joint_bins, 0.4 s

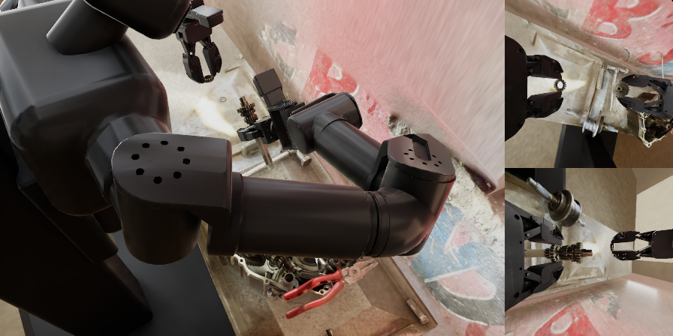R joints -84 -32 110 -112 -66 25 5, 330 111 133, 0 70 -71, 100 0 0, 40. L joints -36 93 -52 -130 31 38 -50, 309 320 162, 3 -32 -95, -98 -20 4, 31. Camera -20 -440 905, 30 47 -83, 84 -54 0

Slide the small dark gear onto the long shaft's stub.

128 128 128 128 128 128 128 0 126 126 128 137 145 89 124 0
